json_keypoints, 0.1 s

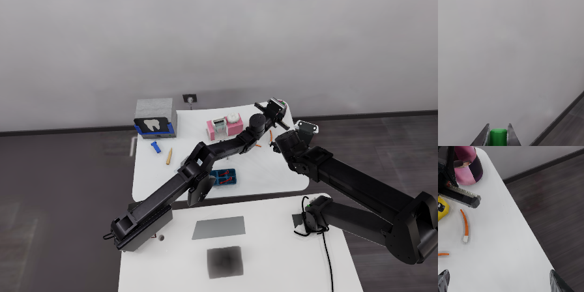R 251 -285 171, 64 -31 -70, -45 -89 -1, 76. L 468 -294 126, 68 -73 5, -73 -68 -10, 12. Camera -115 12 931, 46 -3 -89, -10 -100 -2
{"right": {"points": [173.7, -246.8, 255.1, 272.6, -241.6, 172.0, 229.4, -327.5, 170.9]}, "left": {"points": [386.9, -206.2, 120.1, 456.6, -305.1, 124.1, 479.7, -283.6, 127.4]}}

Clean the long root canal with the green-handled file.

{"right": {"points": [173.8, -246.8, 255.3, 273.0, -240.9, 172.2, 229.1, -328.2, 171.1]}, "left": {"points": [386.7, -205.3, 115.4, 460.7, -300.2, 118.0, 475.3, -286.7, 120.1]}}
